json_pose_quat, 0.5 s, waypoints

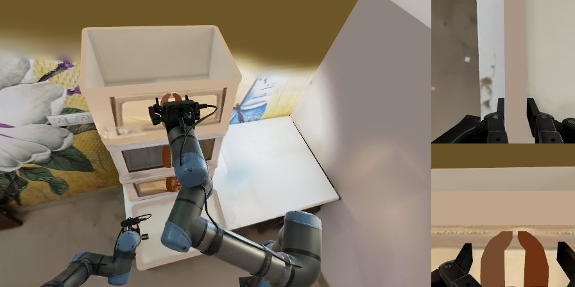R 540 22 796, 97 17 -17, 18 -98 0, 88. L 296 214 26, 26 4 -97, 18 -98 0, 26. Camera -12 3 1342, 56 -16 -81, -9 -99 13
{"right": {"position": [0.540, 0.022, 0.796], "rotation": [0.057, -0.761, -0.068, -0.643], "gripper": 0.088}, "left": {"position": [0.296, 0.214, 0.026], "rotation": [0.011, -0.988, -0.087, -0.131], "gripper": 0.026}}

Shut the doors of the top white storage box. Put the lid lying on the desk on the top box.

{"right": {"position": [0.488, -0.034, 0.755], "rotation": [0.073, -0.764, -0.084, -0.635], "gripper": 0.087}, "left": {"position": [0.300, 0.197, 0.034], "rotation": [0.011, -0.987, -0.087, -0.131], "gripper": 0.000}}
